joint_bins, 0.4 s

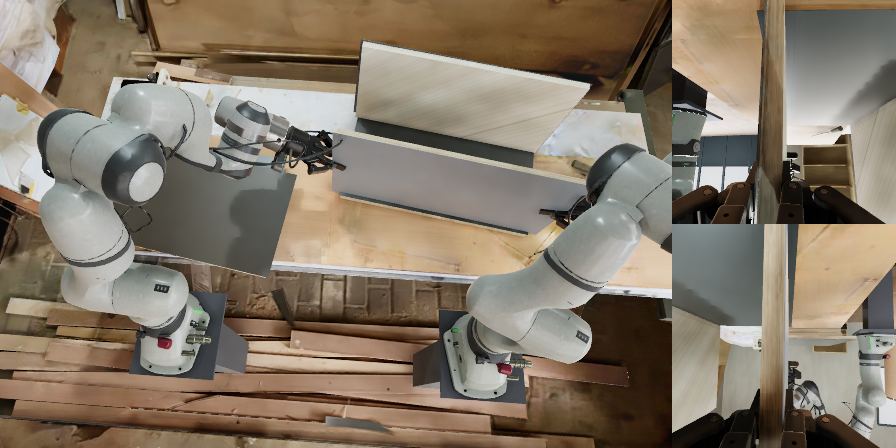R joints -24 26 -33 -125 50 72 12, 335 -567 176, 15 96 -25, -99 15 -2, 20. L joints -3 15 -25 -130 -85 126 -41, 421 -10 188, -13 -89 -43, 99 -15 2, 20. Camera -193 -21 1274, 37 1 -93, 7 -100 2

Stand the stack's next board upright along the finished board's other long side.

127 129 129 128 128 128 127 10 128 129 128 128 127 128 129 10
